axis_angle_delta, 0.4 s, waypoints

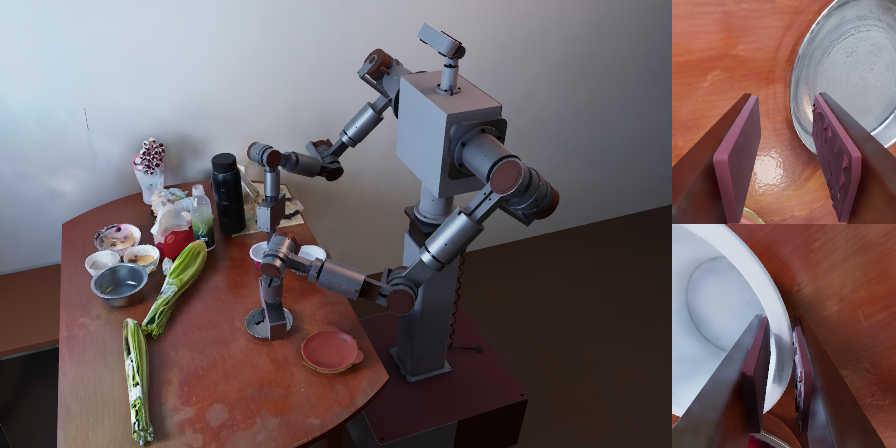R 480 -232 53, 11 17 -98, -56 -80 -21, 10. L 589 183 64, -2 -28 -96, -8 -96 28, 24. Camera 870 1474 1318, -28 -78 -56, -94 34 0

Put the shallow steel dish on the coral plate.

right gripper: 0.0
left position: 0.0 -0.3 -0.7; gripper: 2.4
